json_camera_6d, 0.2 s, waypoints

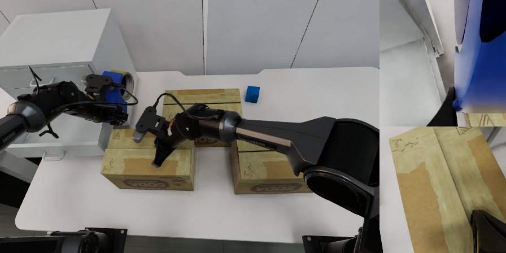R -89 54 610, -46 31 83, 35 -80 49, 0. L -231 -30 638, 17 14 98, 96 18 -19, 58. Camera 705, -8 -53 -84
{"right": {"position": [-0.089, 0.054, 0.610], "rotation": [-0.817, -0.515, -0.260, 0.347, -0.798, 0.492], "gripper": 0.000}, "left": {"position": [-0.231, -0.030, 0.638], "rotation": [0.206, -0.973, 0.106, 0.964, 0.183, -0.194], "gripper": 0.058}}

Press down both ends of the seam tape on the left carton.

{"right": {"position": [-0.097, 0.038, 0.591], "rotation": [-0.799, -0.521, -0.301, 0.345, -0.807, 0.480], "gripper": 0.000}, "left": {"position": [-0.232, -0.028, 0.636], "rotation": [0.208, -0.972, 0.110, 0.963, 0.184, -0.196], "gripper": 0.016}}
